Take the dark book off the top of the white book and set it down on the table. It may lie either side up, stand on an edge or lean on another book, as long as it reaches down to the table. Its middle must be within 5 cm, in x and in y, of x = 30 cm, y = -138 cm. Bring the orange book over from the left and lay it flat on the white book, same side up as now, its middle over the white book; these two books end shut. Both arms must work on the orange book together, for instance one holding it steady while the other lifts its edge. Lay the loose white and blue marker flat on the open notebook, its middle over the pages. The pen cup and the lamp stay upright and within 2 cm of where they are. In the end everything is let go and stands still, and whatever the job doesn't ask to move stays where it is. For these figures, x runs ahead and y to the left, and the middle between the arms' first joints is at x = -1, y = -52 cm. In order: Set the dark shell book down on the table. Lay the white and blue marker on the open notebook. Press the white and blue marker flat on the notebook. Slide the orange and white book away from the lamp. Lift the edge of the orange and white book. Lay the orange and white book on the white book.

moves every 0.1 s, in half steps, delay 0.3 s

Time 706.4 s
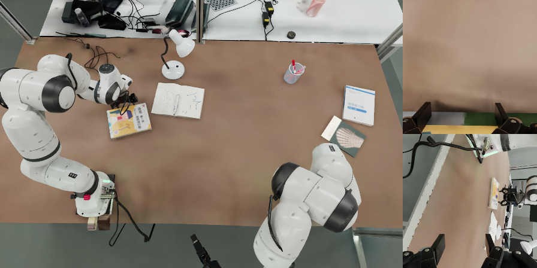C568 R497755237455545577477411539061e578655267 L396802411499600499597501525089e380644342

L517498379495460497500
L522498384495460497500
L518498410495470497500
L519496420495474497500
L520496432496476498500
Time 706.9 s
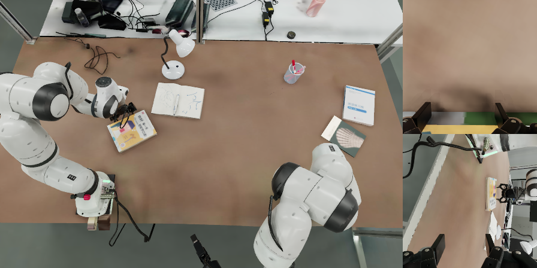C568 R497755237454545577477411539061e578655267 L398801391501600499587500549089e381639334

L521496435496476498500
L519498447496482498500
L522498451496488498500
L523498458496492498500
L525498459496494498500
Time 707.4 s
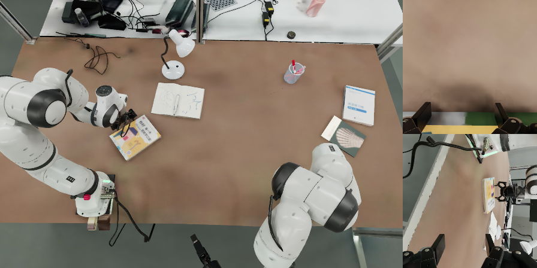C568 R497755237454545577477411539061e578655267 L400801382501600499581500559089e381637329

L525498459496494498500
L527498460496496498500
L526498461496496498500
L526498461495496497500
L525498463495496497500
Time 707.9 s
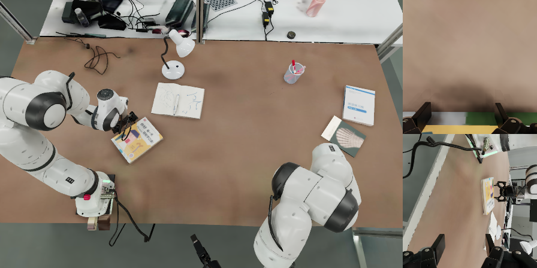C568 R497755237454545577477411539061e578655267 L402801377501600499579500561089e382636328

L520498468
L519498471
L518498473
L517498475
L517498475
